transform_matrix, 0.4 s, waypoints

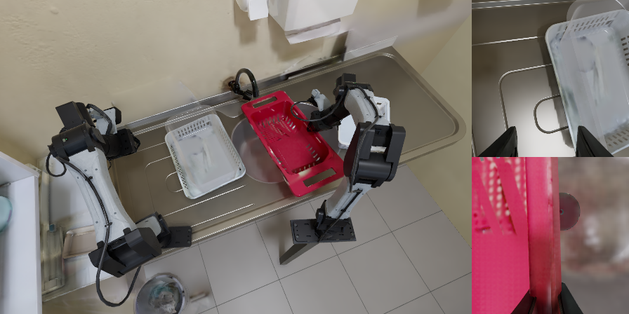R 346 -271 114, 17 38 -91, 32 -89 -31, 13. L 223 319 260, 53 -14 -84, 13 -96 24, 39. Camera -176 10 904, 47 0 -88, -4 -100 -2
right matrix: 0.930 0.324 0.175 0.346 0.241 -0.894 0.378 -0.271 0.279 -0.309 -0.909 0.114; gripper: 0.013
left matrix: 0.841 0.125 0.526 0.223 0.229 -0.964 -0.137 0.319 0.490 0.236 -0.840 0.260; gripper: 0.039

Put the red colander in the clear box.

right matrix: 0.939 0.310 0.148 0.291 0.169 -0.791 0.587 -0.169 0.299 -0.527 -0.796 0.204; gripper: 0.000
left matrix: 0.846 0.126 0.519 0.224 0.228 -0.964 -0.137 0.318 0.483 0.234 -0.844 0.261; gripper: 0.040
